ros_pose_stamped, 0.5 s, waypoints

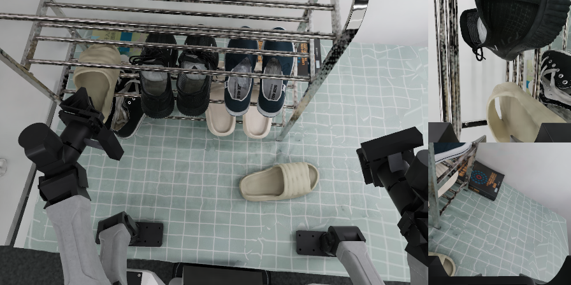R 204 -323 282, 81 -3 -59, 26 -88 40, 49. L 322 381 288, 94 -24 -23, -24 -1 -97, 31. Camera 23 48 915, 30 1 -96, 5 -100 0
right_pose: {position: {x: 0.2039, y: -0.3231, z: 0.2821}, orientation: {x: 0.864, y: 0.216, z: 0.438, w: 0.124}}
right_gripper: {position: 0.0486}
left_pose: {position: {x: 0.3218, y: 0.3812, z: 0.2876}, orientation: {x: -0.501, y: 0.603, z: -0.502, w: 0.366}}
left_gripper: {position: 0.0306}

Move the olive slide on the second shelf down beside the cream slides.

right_pose: {position: {x: 0.2040, y: -0.3231, z: 0.2820}, orientation: {x: 0.864, y: 0.216, z: 0.437, w: 0.124}}
right_gripper: {position: 0.0491}
left_pose: {position: {x: 0.3581, y: 0.3753, z: 0.3018}, orientation: {x: -0.483, y: 0.591, z: -0.523, w: 0.380}}
left_gripper: {position: 0.0300}
